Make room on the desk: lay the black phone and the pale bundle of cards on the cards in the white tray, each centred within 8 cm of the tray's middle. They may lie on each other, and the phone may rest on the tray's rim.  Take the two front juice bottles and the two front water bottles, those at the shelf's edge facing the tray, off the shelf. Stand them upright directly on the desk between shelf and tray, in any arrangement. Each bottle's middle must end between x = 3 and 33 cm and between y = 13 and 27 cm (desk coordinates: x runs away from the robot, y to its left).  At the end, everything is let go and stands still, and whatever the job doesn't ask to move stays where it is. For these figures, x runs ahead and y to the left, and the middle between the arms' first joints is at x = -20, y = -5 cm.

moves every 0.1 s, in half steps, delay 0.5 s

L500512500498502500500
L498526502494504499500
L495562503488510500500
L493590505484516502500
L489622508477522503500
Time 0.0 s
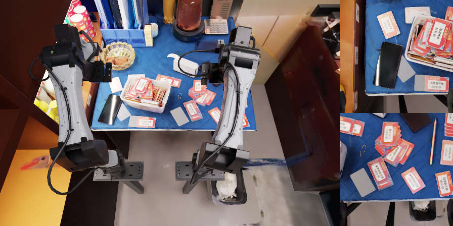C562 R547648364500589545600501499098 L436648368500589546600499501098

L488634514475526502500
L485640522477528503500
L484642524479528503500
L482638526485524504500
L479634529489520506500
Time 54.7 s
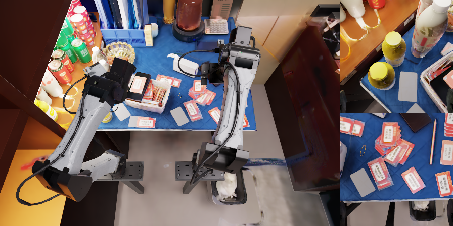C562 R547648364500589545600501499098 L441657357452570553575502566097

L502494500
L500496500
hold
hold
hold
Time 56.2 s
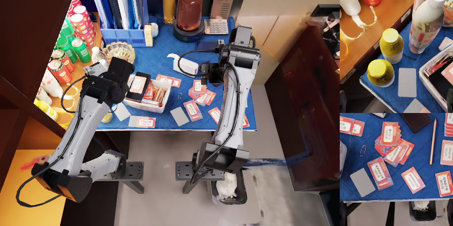C562 R547648364500589545600501499098 L441656357455572553577501564097

hold
hold
hold
hold
hold
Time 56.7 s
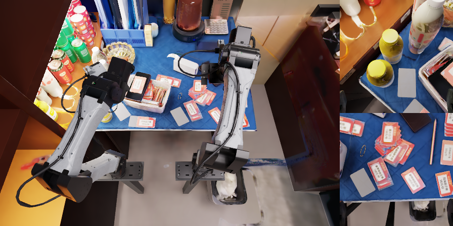C562 R547648364500589545600501499098 L441656357455571553577501564097

done
